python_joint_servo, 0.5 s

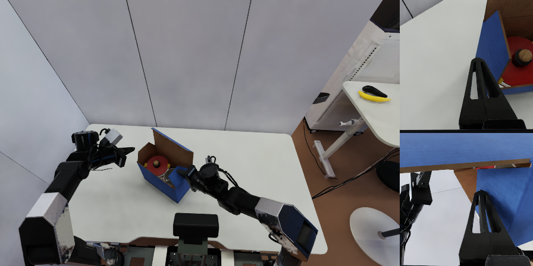R joints 54 105 -67 -19 3 88, 285 74 181, 51 78 -36, -20 -30 -93, 0. L joints 7 87 -73 24 -38 27, 357 272 214, 66 -54 -52, -63 -78 0, 0. Camera -45 -3 853, 62 1 -78, 5 -100 3
right.servo_j([0.948, 1.829, -1.164, -0.333, 0.051, 1.544])
right.gripper.move(0.000)
left.servo_j([0.116, 1.526, -1.274, 0.419, -0.662, 0.479])
left.gripper.move(0.000)

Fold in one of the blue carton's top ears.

right.servo_j([0.952, 1.731, -1.147, -0.239, 0.053, 1.543])
left.servo_j([-0.053, 1.552, -1.222, 0.275, -0.574, 0.390])
